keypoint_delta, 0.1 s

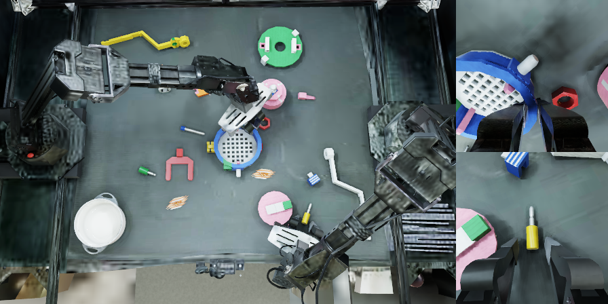R 194 976 58, 24 83 51, 91 0 -42, 31. L 64 961 296, 15 97 -19, 68 4 73, 7. Camera 990, 0 97 24, 100 0 0

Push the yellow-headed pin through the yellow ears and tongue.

R501502501497499504505498500 L500500500495500494504500505
